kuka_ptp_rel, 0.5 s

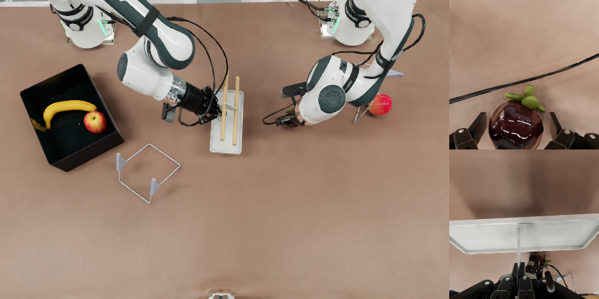R joints 19 27 33 -119 80 166 63, 412 15 135, 3 71 -71, -100 5 2, 4. L joints -12 24 -17 -132 -7 142 142, 384 265 19, -30 -8 -95, -27 96 0, 80. Camera 869 35 1044, -34 -1 -94, 0 100 -1

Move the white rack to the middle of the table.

R: PTP_REL {A1 -0.73, A2 6.32, A3 2.20, A4 4.39, A5 9.79, A6 0.60, A7 -12.04}
R: GRIP(0.2)
L: GRIP(80.2)
